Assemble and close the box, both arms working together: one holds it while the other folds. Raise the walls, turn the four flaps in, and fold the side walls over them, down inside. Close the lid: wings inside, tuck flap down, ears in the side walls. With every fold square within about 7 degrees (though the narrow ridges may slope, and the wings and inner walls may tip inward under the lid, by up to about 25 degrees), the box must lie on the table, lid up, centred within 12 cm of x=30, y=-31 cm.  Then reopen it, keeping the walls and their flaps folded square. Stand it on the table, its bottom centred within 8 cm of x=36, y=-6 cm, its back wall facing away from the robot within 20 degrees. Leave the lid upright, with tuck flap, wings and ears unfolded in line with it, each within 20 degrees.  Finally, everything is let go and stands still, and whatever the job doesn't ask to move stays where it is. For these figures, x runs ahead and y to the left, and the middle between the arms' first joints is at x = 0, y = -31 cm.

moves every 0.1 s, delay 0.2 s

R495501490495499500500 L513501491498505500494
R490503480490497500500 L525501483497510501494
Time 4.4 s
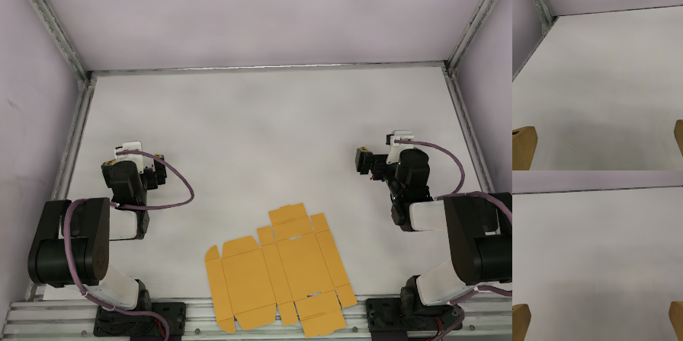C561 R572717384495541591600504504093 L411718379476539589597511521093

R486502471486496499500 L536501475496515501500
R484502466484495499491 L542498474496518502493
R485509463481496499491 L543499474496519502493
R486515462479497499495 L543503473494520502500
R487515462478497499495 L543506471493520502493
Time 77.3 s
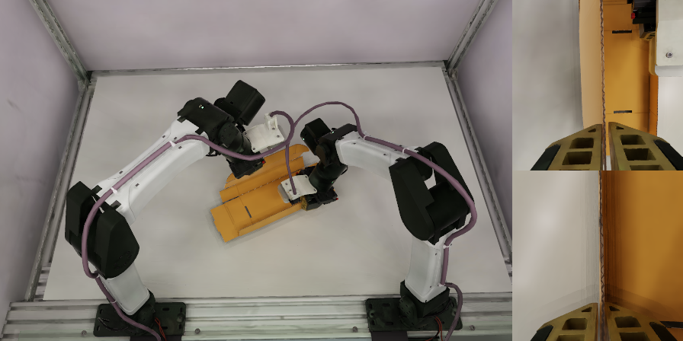C561 R520731350465591478456505590001 L490692359529594518545503411001

R500501502 L500506507494502500500
L499506509494502500500
R501501501 L498506510494502499500
L499507506494502499500
L501507503494502499500
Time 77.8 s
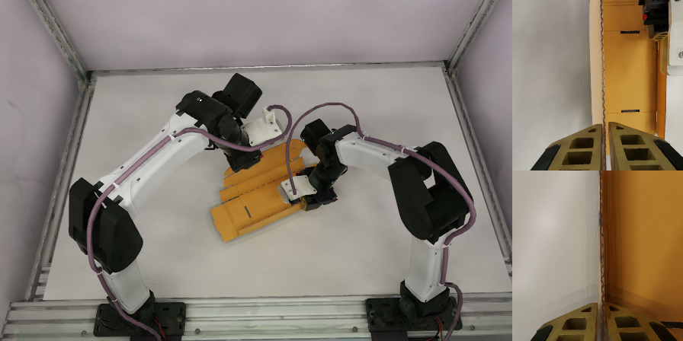C561 R520732350464591478456505590001 L489692362529594519545504411001

L502507501494502499500
L502507501494502499500
L502508501494502499500
L502508501494502499500
L502508500495502499500
L502506498496502500500
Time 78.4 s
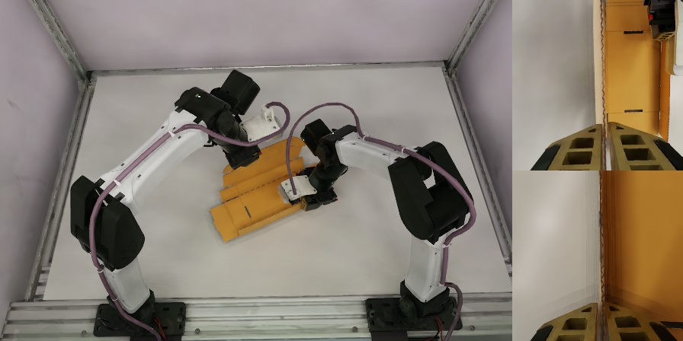C561 R520732350464591478456505590001 L488692364529594518545503411001

L502503497497502500500
L501501497
L500501498
L500501498
L499501499
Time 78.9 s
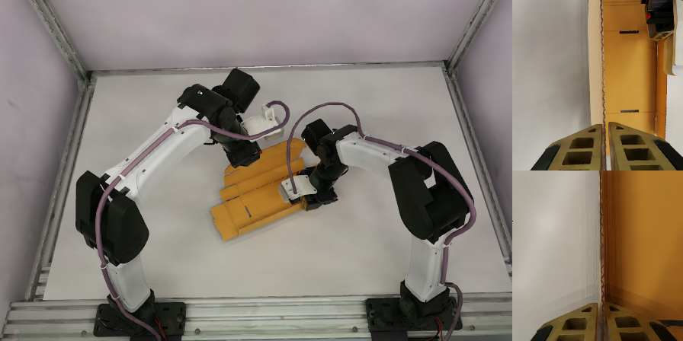C561 R520732350464590478457505590001 L489693364530594514544499410001

hold
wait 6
R500501500501500500524
R500501500501500500524
R500500500500500500517
hold
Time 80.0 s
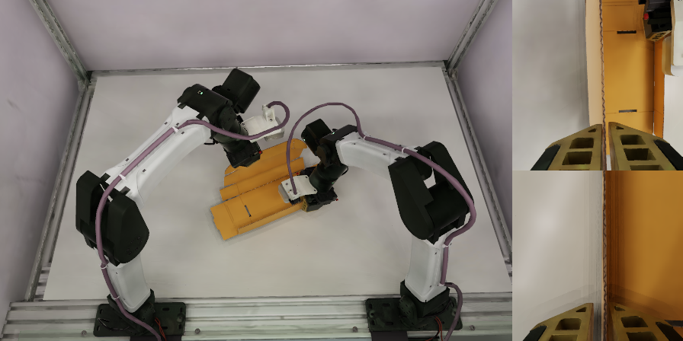C561 R520732350464591478456505590015 L489693364531594513543499409001

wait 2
R504487504500501503500
R507475506500501505500
R509464507500500508500
R510452508500500510500
R500456514498500513500
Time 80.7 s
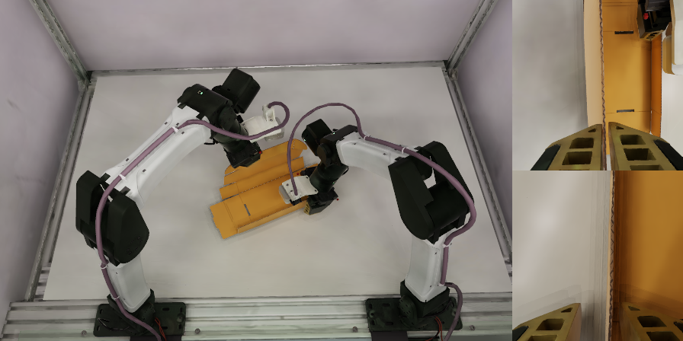C561 R521732350464591478455504589024 L489693364531594513542499409001

R491465518497500515500
R484477520494499516492
R484490518490499516492
R489496509490500511495
R491501499492500508500
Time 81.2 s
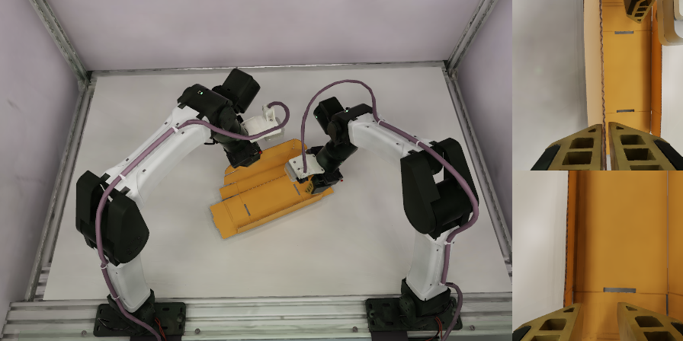C561 R520722360453586480455497589019 L489693364531594513542499409001

R491501493494500506500
R490505493495500505500
R491509494496501504500
R491510495496501504500
R490509495497501504500
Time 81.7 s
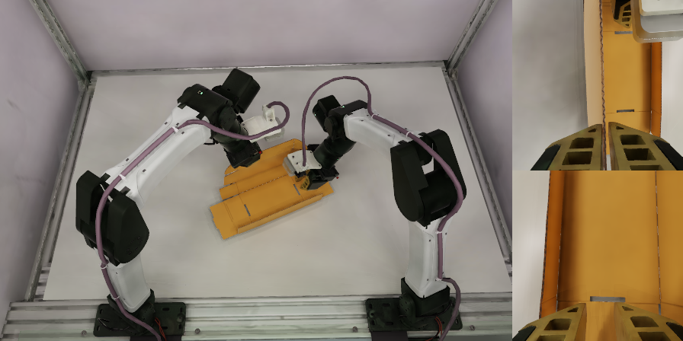C561 R518725362449582475455499589017 L489693364531594513543499410001

R490508497497501504500
R490507496497501504500
R490507496497501504500
R491506496497501504500
R492503496497502504500
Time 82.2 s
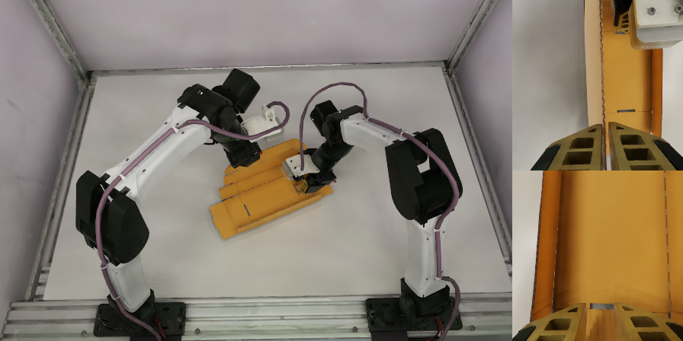C561 R517729361448582475455499589017 L489693364530594513543499410001

R493501496497502503500
R493500496496502503500
R493498497497501503500
R494498497497501503500
R495498497497501503500
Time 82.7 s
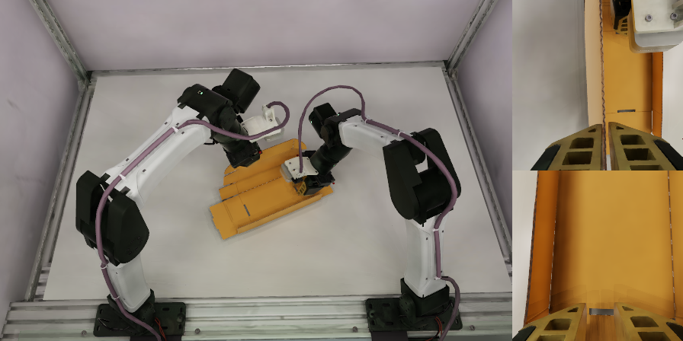C561 R517730361448582475455499589017 L489693364530594513543499410001

R496499498498501502500
R498500499
hold
hold
hold
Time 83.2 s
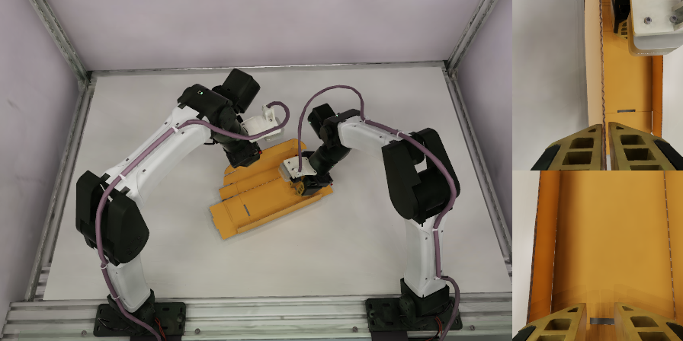C561 R515730360446580473456500590017 L489693364530594513543499410001

hold
R499505499
R497509499500502500500
R496512499
R496512499
R496509501501502500500
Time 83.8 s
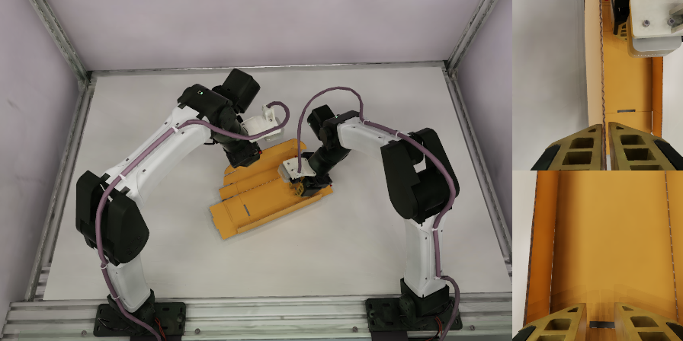C561 R515731360445579473456500590017 L489693364530594513543499410001

R497508502
R498508502
R500510502
R501512501
R502511501
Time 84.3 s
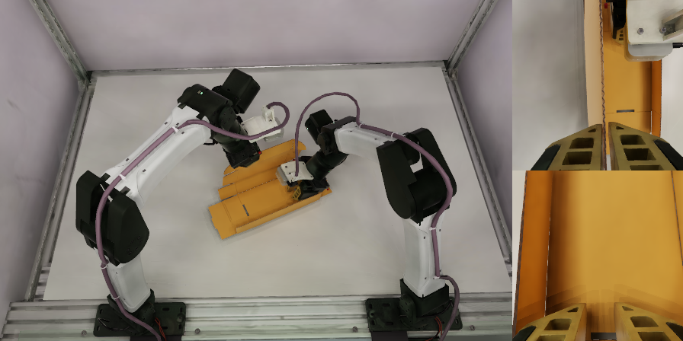C561 R513734360444579474458500591017 L488693364529595513543499410001

R503510501
R503510501 L502499500
R503510501
R503510501
R503510501
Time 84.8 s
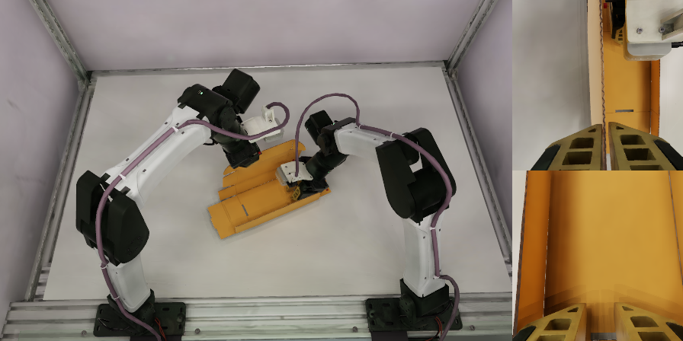C561 R513734360443578474458499591017 L488694364529595513543499410001

R503509500
R504509500
R504509499
R504509499
R504509499
R504509499
R504509499
R504509499 L501500502501500498500
R504509499 L500499503501500497500
R504509499 L500499504502500496500
R504509499 L499497505502500495500
R504509499 L499495507504500495500
R504509499 L499492508505500494500
R504509499 L500490507505500495500
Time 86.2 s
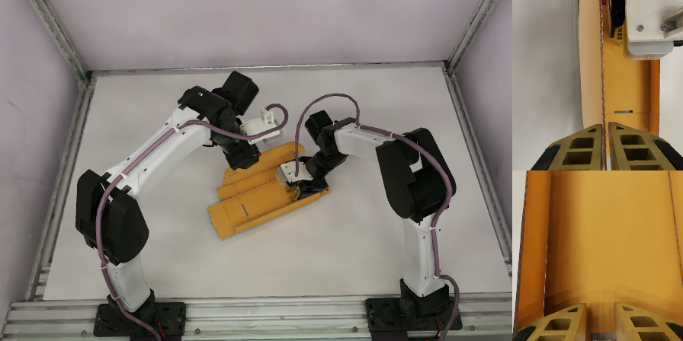C561 R513734360443578474458499591017 L488696364530595512543497410001

R504509499 L501487506505500495500
R504509499 L501485505505500496500
R504509499 L501485505505500496500
R504509499 L502485505505500496500
R504509499 L502486504505500496500
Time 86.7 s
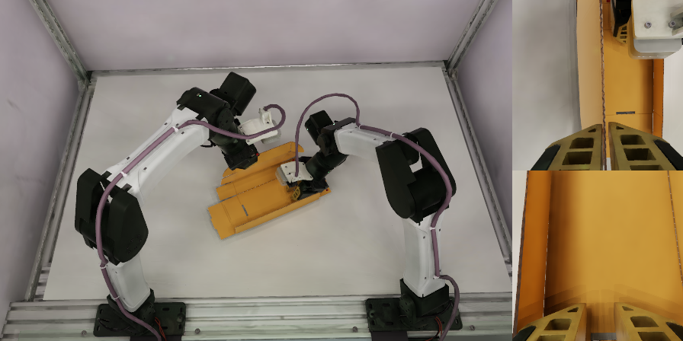C561 R513734360443578474458499591017 L487697364531594511543497410001

R504509499 L503487504504500496500
R504509499 L504490503503500496500
R504509499 L505493503503500497500
R504509499 L505495503502500497500
R504509499 L505496503502500497500
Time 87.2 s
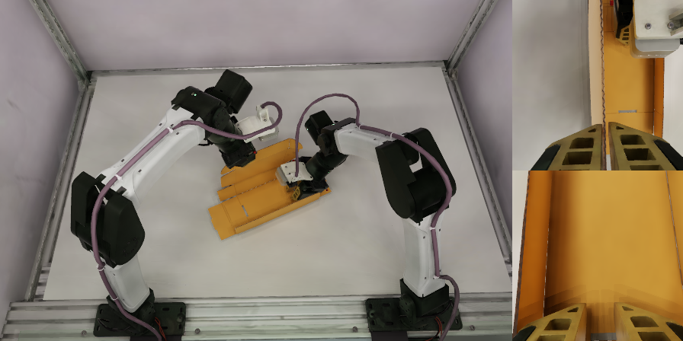C561 R513735360443578474458499591017 L487695365532594514543498410001

R504509499 L505496503502500497500
R504509499 L505497503
R504509499 L505497503
R504509499 L504498502
R504509499499500497500 L504498502
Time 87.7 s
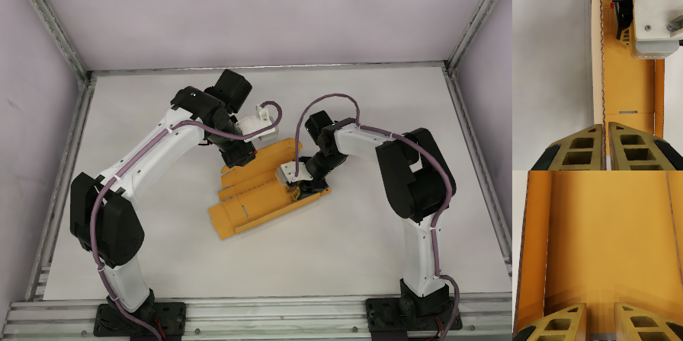C561 R513735360443578474458499591017 L487694365533593515543499410001

R504509499500500497500 L503499501
R504509499500500497500 L502499500
R504509499500500497500
R504509499500500497500
R504509499500500497500
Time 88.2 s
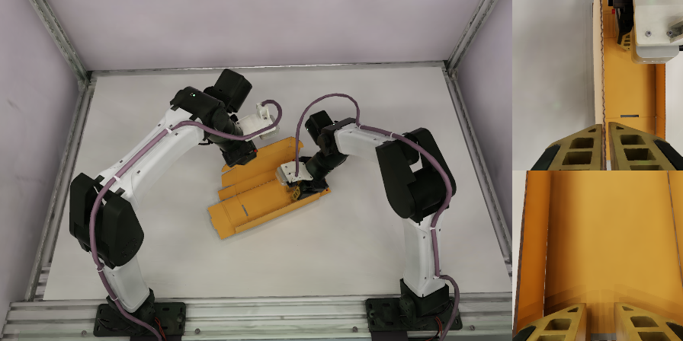C561 R513734360443578474458499591017 L487694366534593516544499410001

R504509499500500497500
R504509499500500497500
R504509499500500497500
R504509499500500497500 L499499500
R504509499500500497500 L499498499
R504509499500500497500 L499496499
R504509499500500497500 L499495500
R504509499500500497500 L499495500
R504509499500500497500 L499495500
R504509500500500497500 L499495500
R504509499500500497500 L498495500
R504509499500500497500 L498495500
R504509499500500497500 L498495500
